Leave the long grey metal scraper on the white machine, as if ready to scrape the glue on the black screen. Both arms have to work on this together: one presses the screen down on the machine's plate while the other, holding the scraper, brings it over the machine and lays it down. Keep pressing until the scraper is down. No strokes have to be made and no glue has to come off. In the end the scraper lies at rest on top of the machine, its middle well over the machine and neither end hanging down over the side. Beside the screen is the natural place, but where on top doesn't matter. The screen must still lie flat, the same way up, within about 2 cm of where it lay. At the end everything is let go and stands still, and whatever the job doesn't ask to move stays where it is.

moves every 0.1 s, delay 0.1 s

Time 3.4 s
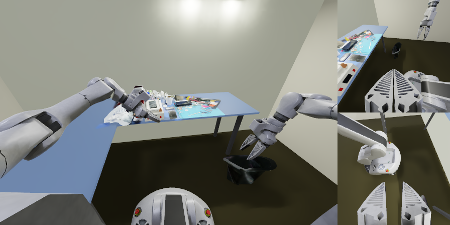C531 R608643371465594498496500600060e622552290 L486615407567571521531498405000e406548309 E500530

R501499499 L503499499e500490503
R500497502 Le499490502
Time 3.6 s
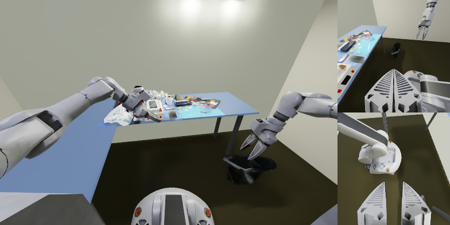C531 R608643370466594497495501600060e621551291 L487615406568571519529498404000e406547309 E500530

R500498501 L498495503
L499497502
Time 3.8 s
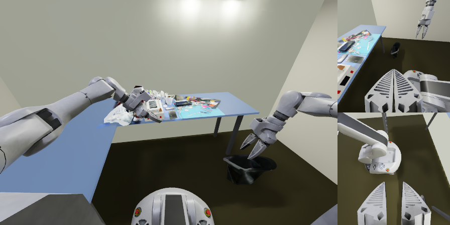C531 R608642371466594498494501600060e621550291 L487615406568571519529498404000e406545310 E500530

hold
hold
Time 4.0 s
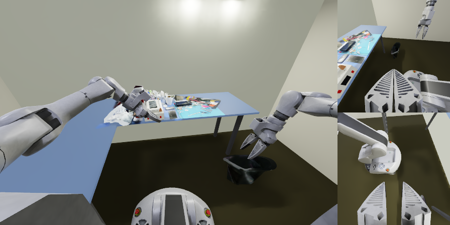C531 R609642371466594498494501600060e621550291 L487615406568571519529498404000e406545310 E500530

B505500503
B510499506
B515499508
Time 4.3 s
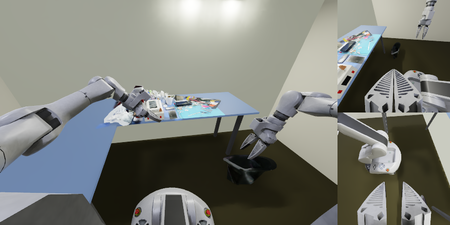C531 R608642371466594497494501600060e621550291 L487614406568571520529499404000e406545310 E500530

B519498509
B521498509
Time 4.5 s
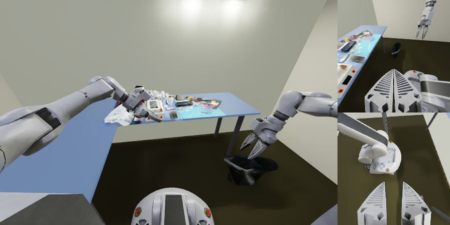C531 R608642371466594497494501600060e621550292 L487614407568571519529498404000e406545310 E500530

B522497510
B523497510
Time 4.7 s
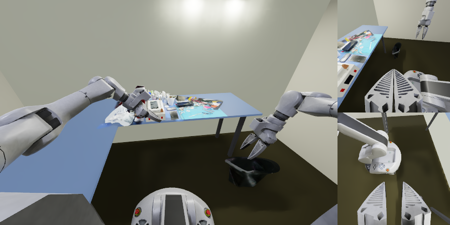C531 R609639371466594497493501600060e622547291 L487611406568571520530498405000e407541309 E500530

B523497510
B523496510
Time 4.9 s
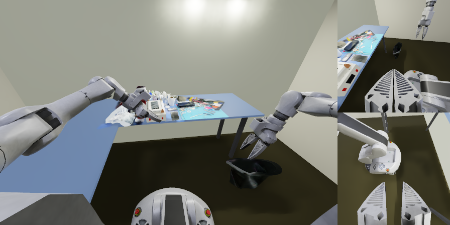C531 R609640370466594498494501600060e622548290 L488613406568571519529498404000e407543310 E500530

B522496509
B522496509
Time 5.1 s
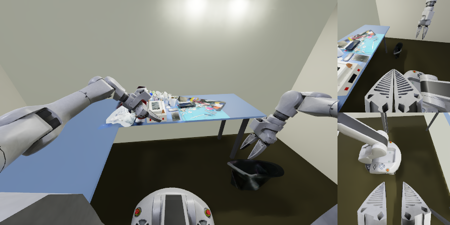C531 R606640375466594497494501600060e619548296 L484612411568571519529498404000e403542314 E500530

B522496509
B522497510
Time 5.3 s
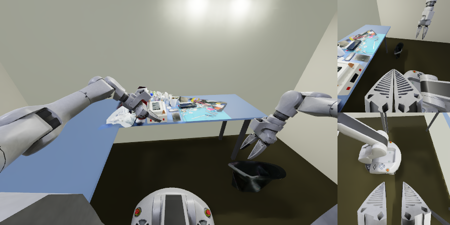C531 R609637372466594498495501600060e621545292 L488609409568571519528498404000e406539313 E500530

B522497510
B522497510
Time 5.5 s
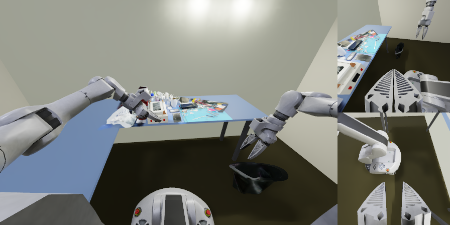C531 R608636370466594497494501600060e621544290 L487608406568571519529498404000e406539309 E500530

B522497510
B522496509
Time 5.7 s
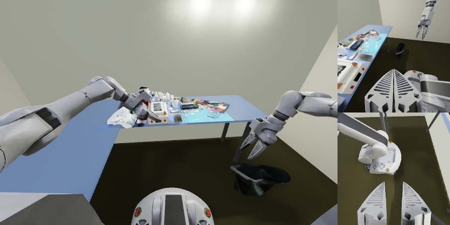C530 R607636371466594498495501600060e619544292 L486608408568571519528498404000e404538312 E500530

B522496509
B523496509
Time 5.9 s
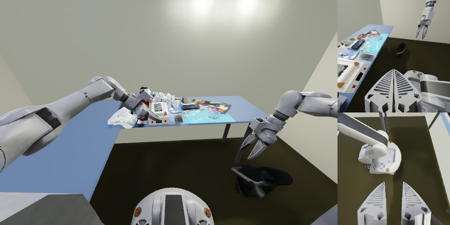C531 R609639371466594498495501600060e621547291 L487611407568571519528498404000e406541311 E500530

B523496510
B523496510
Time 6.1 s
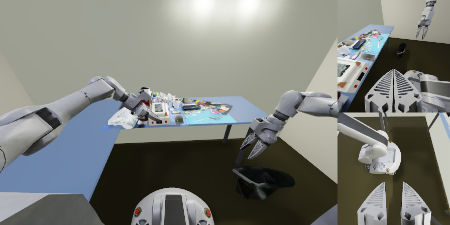C529 R612633370466594498497501600060e623541290 L491605409568571518527498404000e408536314 E500530

B522497510
B522497510
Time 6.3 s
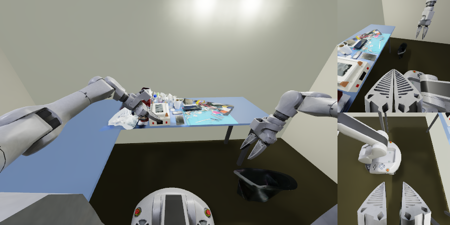C530 R609637371466594498495501600060e621545291 L489609408568571518528498404000e406539312 E500530

B522497510
B522497510
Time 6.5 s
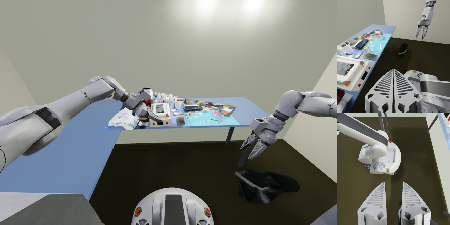C531 R612638371466594498495501600060e624546291 L491610407568571519528498404000e409541311 E500530

B522496510
B522496509
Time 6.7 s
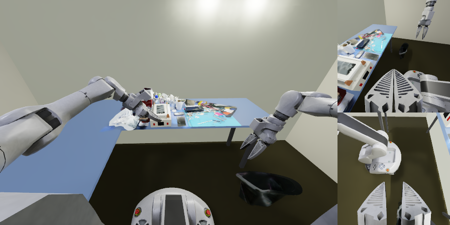C531 R607639372466594498495501600060e619547292 L485611409568571519528498404000e404541313 E500530

B522496509
B522497510
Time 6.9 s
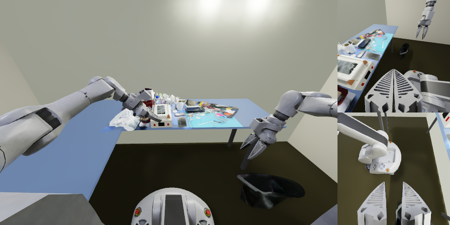C531 R612639373466594497494501600060e625547293 L491611409568571519529498404000e410542313 E500530

B522497510
B522497510
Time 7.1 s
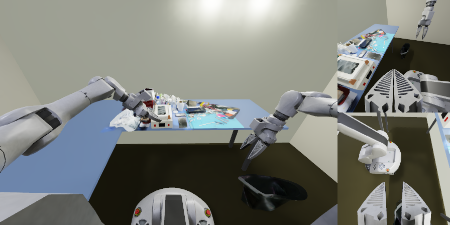C530 R610637371466594498494501600060e623544292 L489609407568571519529498404000e408539311 E500530

B522497509
B523497509
